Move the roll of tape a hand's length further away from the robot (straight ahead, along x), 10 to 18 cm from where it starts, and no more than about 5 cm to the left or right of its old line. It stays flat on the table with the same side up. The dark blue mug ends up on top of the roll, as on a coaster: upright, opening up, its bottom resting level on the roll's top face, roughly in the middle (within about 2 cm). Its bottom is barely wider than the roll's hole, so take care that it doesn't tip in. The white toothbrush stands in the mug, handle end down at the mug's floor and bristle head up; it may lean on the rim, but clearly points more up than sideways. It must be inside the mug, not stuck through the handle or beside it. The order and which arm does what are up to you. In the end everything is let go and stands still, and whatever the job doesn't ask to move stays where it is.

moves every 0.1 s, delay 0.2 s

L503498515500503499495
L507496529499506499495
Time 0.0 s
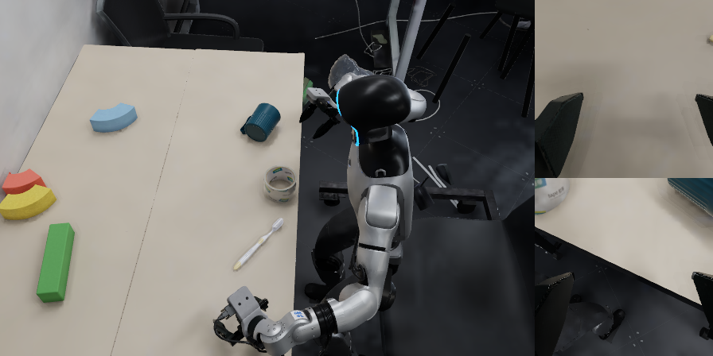C551 R528762509433563460459515590082e596728502 L478766372441556559573505568082e547738362

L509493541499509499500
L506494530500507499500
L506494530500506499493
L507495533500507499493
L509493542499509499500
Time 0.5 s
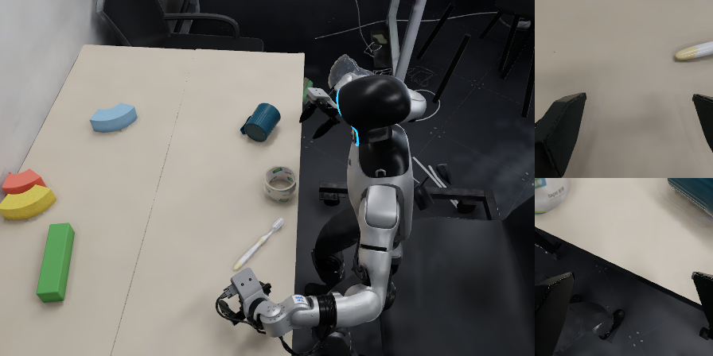C551 R528762509433563460459515590082e596728502 L480764383448558563579505561076e549739362

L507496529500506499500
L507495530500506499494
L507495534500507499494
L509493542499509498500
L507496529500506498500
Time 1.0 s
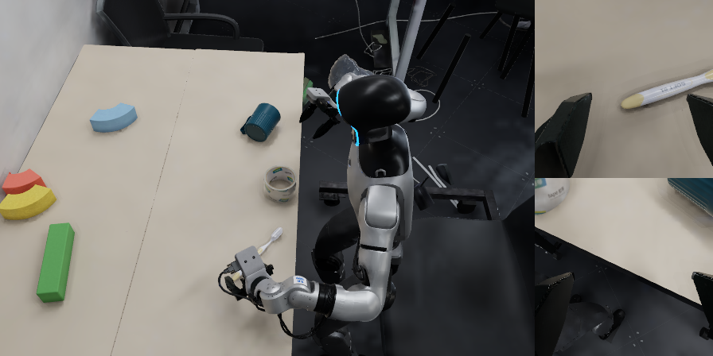C551 R528762509433563460459515590082e596728502 L483762396455559567585505553068e548739363

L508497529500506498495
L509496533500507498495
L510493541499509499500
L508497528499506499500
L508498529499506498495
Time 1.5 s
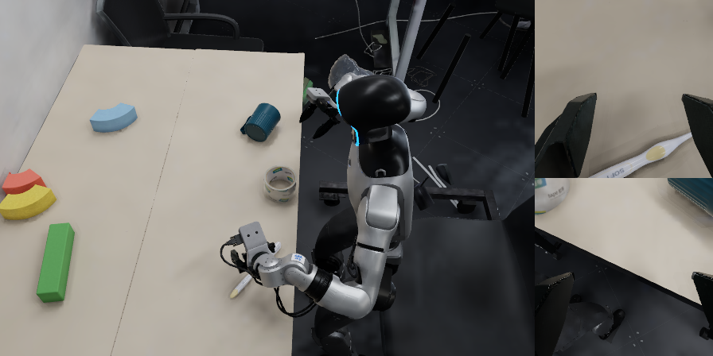C551 R528762509433563460459515590082e596728502 L486759411464560571590503542062e543740365

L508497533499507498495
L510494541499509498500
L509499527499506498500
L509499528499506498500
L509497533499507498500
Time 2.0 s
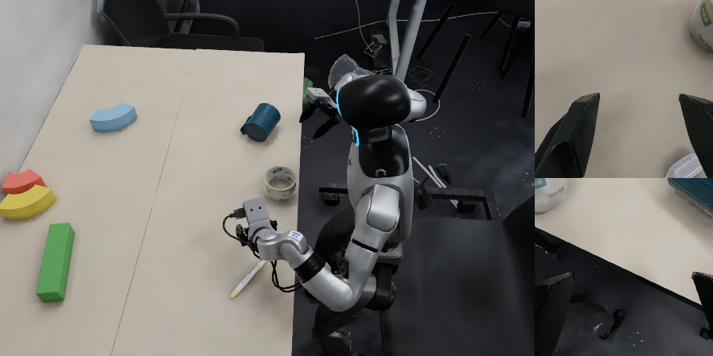C551 R528762509433563460459515590082e596728502 L490757425473562574595502532058e536741370

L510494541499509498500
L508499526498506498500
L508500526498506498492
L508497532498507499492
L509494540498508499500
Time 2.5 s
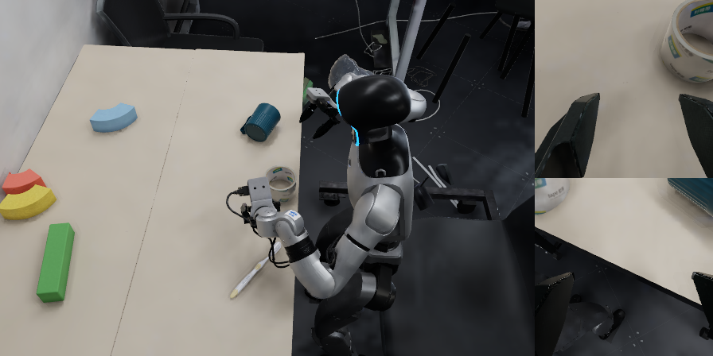C551 R528762509433563460459515590082e596728502 L493755439483563576598500522056e528741377

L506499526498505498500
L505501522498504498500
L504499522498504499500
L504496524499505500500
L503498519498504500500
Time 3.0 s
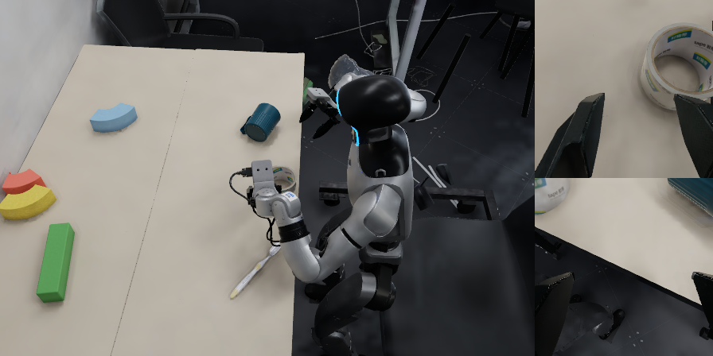C551 R528762509433563460459515590082e596728502 L497753451492565576599498512050e521740386

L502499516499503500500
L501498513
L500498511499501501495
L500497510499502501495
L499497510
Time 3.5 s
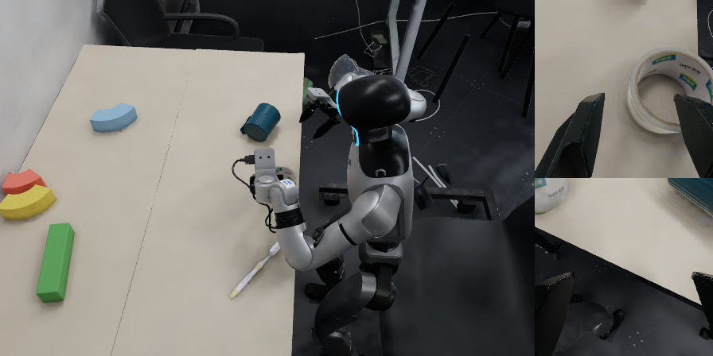C551 R528762509433563460459515590082e596728502 L499753459498565576600496506049e518739393

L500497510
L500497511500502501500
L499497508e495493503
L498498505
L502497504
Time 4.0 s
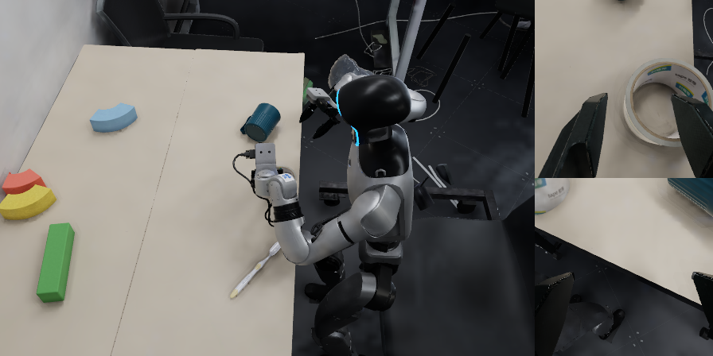C551 R528762509433563460459515590082e596728502 L499752462499566575600496504046e517738395

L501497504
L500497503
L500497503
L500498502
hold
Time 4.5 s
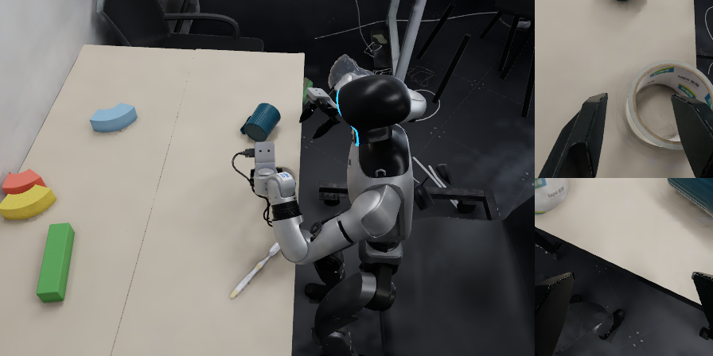C551 R528762509433563460459515590082e596728502 L499752463500566575600496504046e516737395

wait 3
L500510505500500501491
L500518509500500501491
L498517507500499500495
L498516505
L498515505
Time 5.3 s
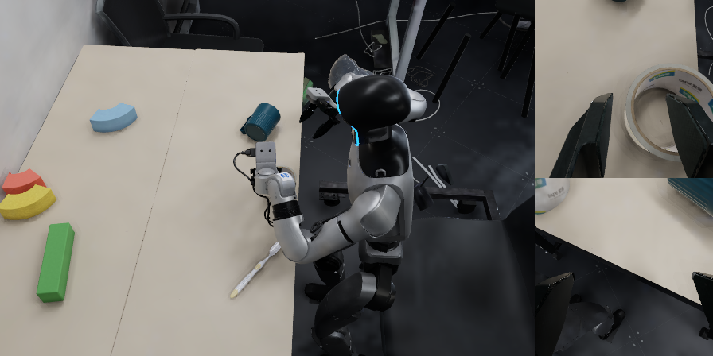C551 R528762509433563460459515590082e596728502 L500755465500566575600497503038e517738396

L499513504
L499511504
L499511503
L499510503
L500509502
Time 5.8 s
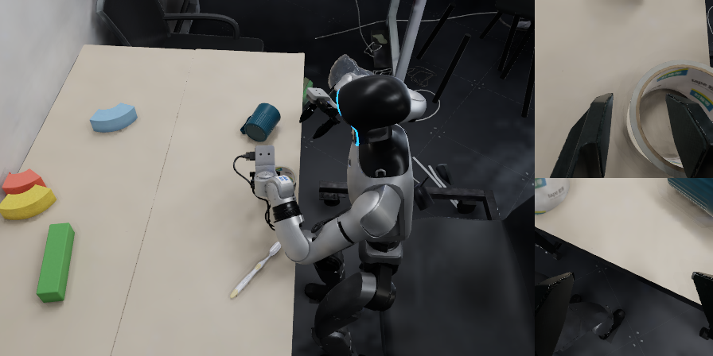C551 R528762509433563460459515590082e596728502 L499760467500566575600497503038e518740397

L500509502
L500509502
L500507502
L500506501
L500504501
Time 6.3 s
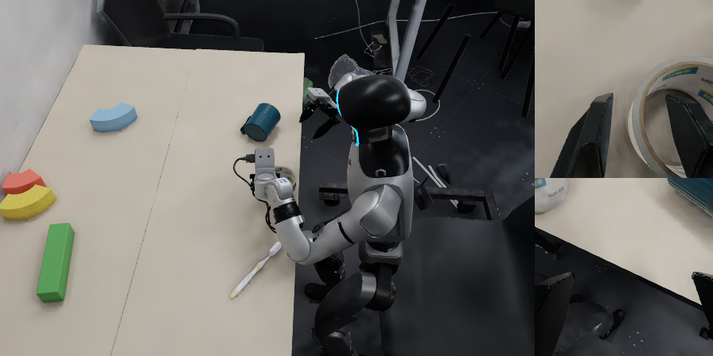C551 R528762509433563460459515590082e596728502 L499764468499566575600497504038e519741398

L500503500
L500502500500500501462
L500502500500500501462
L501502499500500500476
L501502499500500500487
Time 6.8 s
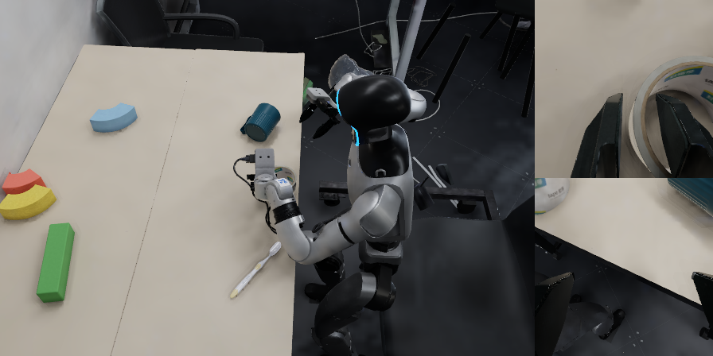C551 R528762509433563460459515590082e596728502 L499764469499566575600497503019e520742398

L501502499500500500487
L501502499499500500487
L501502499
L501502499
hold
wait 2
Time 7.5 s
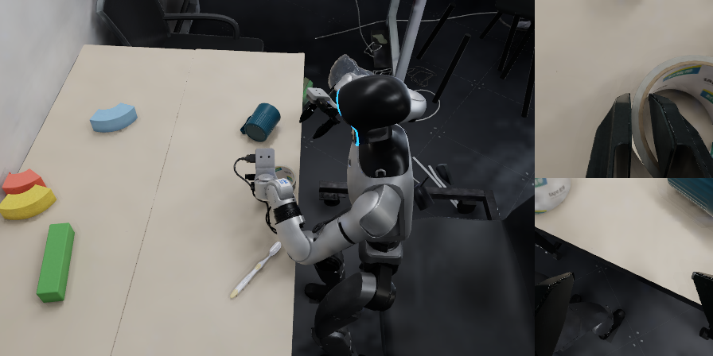C551 R528762509433563460459515590082e596728502 L499764469499566576600498503014e520742398

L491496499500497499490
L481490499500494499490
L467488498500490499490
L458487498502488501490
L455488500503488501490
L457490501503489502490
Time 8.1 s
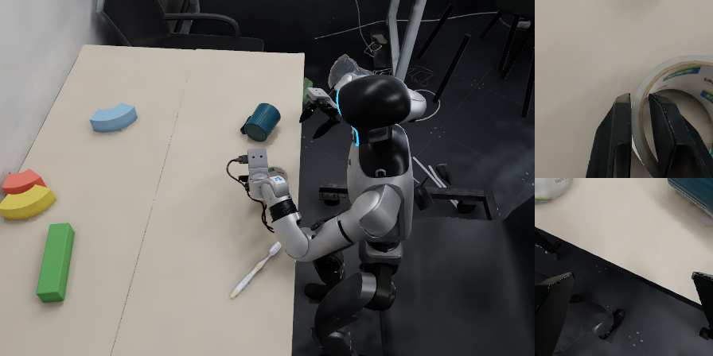C551 R528762509433563460459515590082e596728502 L493764467494568573599496511014e518739400

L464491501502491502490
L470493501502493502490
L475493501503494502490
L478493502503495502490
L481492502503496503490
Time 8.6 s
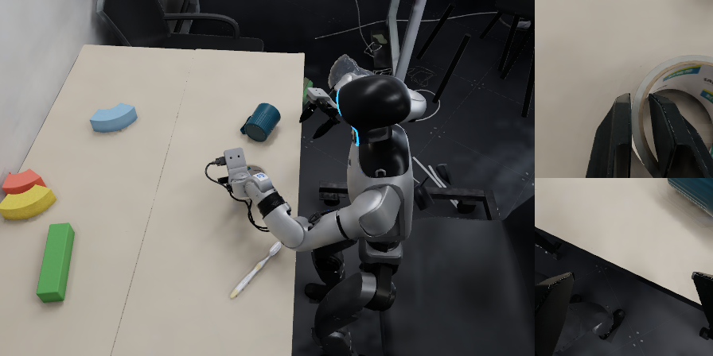C551 R528762509433563460459515590082e596728502 L478764467483568571596496526014e515735403

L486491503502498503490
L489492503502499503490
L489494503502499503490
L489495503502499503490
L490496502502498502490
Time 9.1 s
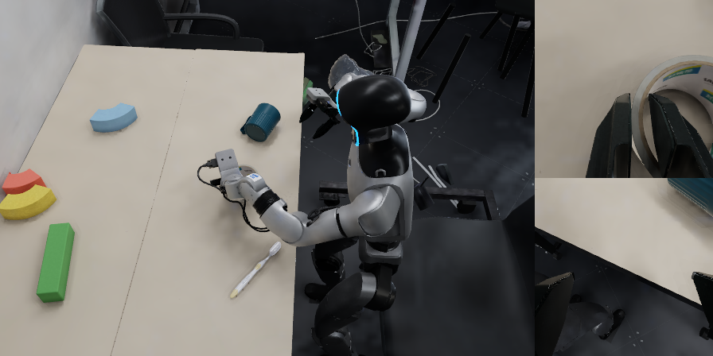C551 R528762509433563460459515590082e596728502 L473765466480568571595496531014e514734406

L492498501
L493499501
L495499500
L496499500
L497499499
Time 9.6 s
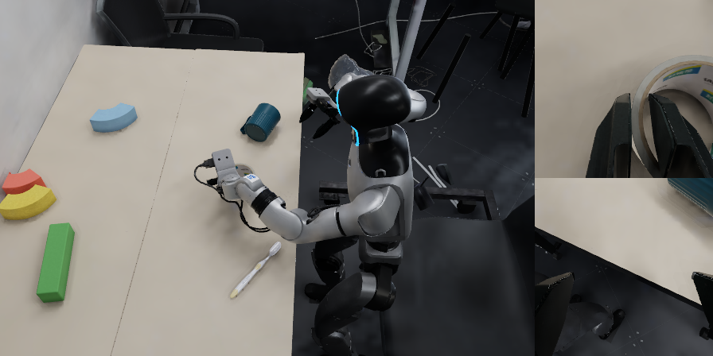C551 R528762509433563460459515590082e596728502 L470765467478566572595497532014e514733407

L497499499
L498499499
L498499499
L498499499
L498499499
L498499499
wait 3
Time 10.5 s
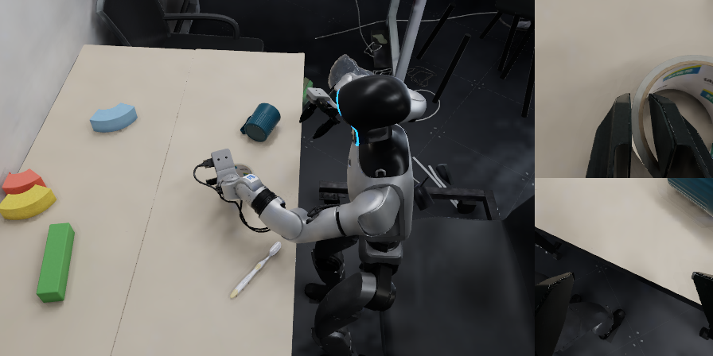C551 R528762509433563460459515590082e596728502 L470765467478566572595497532014e514733407

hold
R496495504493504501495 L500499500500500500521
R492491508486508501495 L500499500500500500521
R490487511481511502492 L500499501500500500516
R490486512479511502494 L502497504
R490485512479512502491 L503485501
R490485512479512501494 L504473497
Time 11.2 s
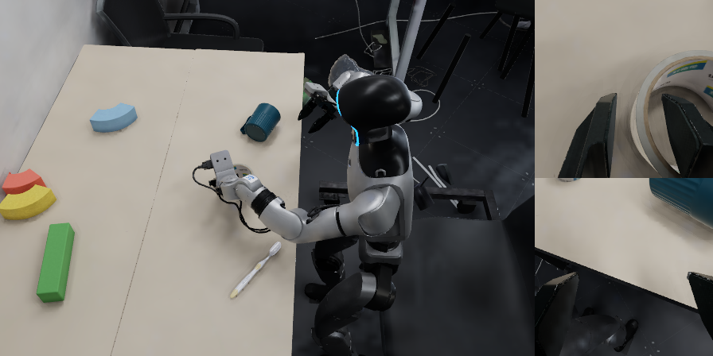C551 R526760512429556457467528590074e593729503 L469765466477567570594497534033e514732407

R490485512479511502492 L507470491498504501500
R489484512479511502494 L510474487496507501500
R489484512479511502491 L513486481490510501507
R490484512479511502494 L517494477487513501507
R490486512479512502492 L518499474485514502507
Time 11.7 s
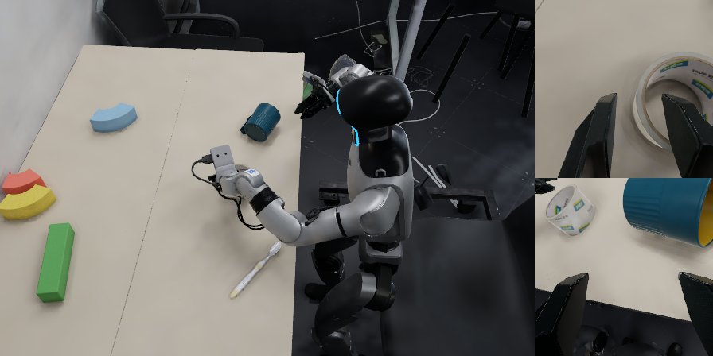C551 R521754517420540456482554582061e588730506 L470757461478570568595501530034e512729402

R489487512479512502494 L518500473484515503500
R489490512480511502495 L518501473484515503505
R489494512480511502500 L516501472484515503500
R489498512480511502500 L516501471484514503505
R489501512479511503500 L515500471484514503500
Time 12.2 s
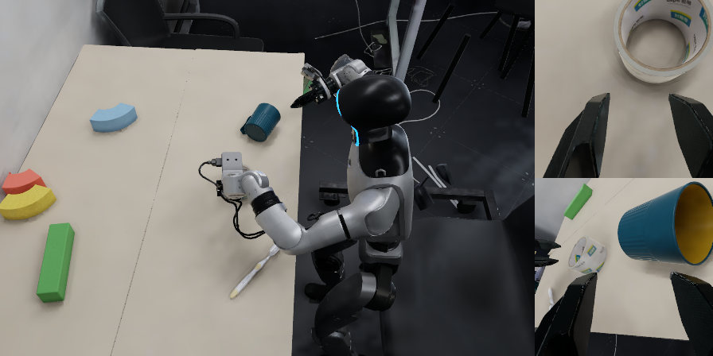C551 R517750523411526461494576564050e583732508 L477756448488584553599509509044e511723393

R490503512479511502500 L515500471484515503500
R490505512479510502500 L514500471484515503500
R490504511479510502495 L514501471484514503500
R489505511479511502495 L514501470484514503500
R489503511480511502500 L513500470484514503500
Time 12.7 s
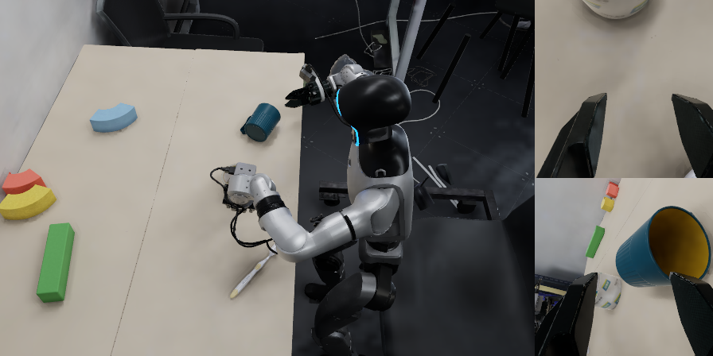C551 R512752529405513472500592539049e577735509 L484757434494594533598511484047e512716385

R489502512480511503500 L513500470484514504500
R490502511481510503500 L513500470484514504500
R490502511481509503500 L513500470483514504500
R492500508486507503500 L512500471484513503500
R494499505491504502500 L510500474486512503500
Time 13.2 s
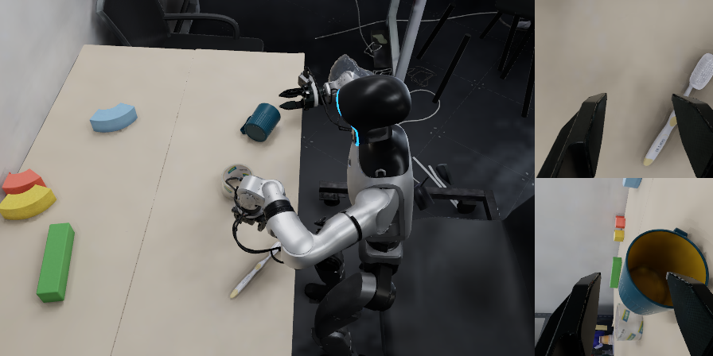C551 R508755534401504486503599510045e571738508 L490757420495599509592509461047e515710379

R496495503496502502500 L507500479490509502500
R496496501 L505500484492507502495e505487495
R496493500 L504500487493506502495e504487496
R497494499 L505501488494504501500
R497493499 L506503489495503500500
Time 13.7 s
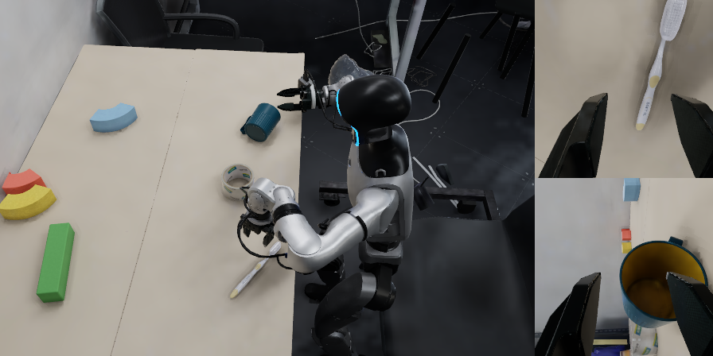C551 R506757536400503493503600498045e568739508 L494757410490599492584504445045e517706374

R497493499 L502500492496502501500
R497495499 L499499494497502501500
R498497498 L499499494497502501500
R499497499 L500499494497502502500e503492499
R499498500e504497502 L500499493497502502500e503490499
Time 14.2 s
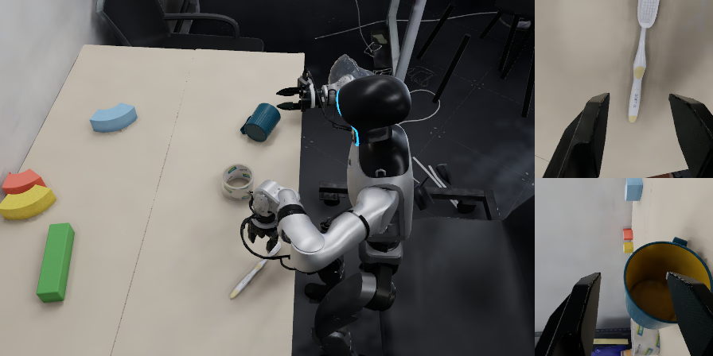C551 R506756536400502492502600498045e568739508 L496758406490598486580499440043e519703373

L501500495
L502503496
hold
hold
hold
